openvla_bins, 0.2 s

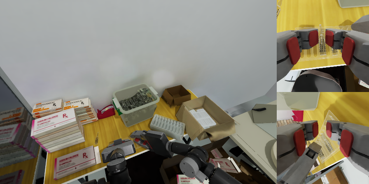R -26 291 842, -66 10 74, 46 84 30, 29. L -110 319 811, -11 22 97, 97 -21 16, 16. Base. Camera 814, 1 -75 -66

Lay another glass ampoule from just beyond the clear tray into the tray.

128 128 128 128 128 128 73 128 130 129 128 128 128 37 128 128 128
